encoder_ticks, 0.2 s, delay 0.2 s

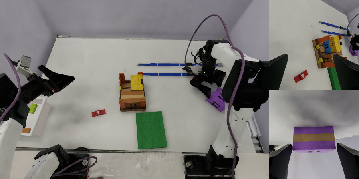R joints -2 132 103 -78 17 -42, 346 -392 49, -29 -27 -92, 68 -73 1, 91. L joints 24 56 37 -10 49 -21, 299 295 212, 84 -44 -30, -15 -74 66, 92. Camera 9 3 706, 45 1 -89, 2 -100 -1
2021,3547,3225,1158,2245,1567,91,2318,2685,2468,1936,2601,1808,92

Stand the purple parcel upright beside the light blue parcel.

2012,3544,3186,1190,2248,1559,92,2318,2685,2468,1936,2601,1808,92
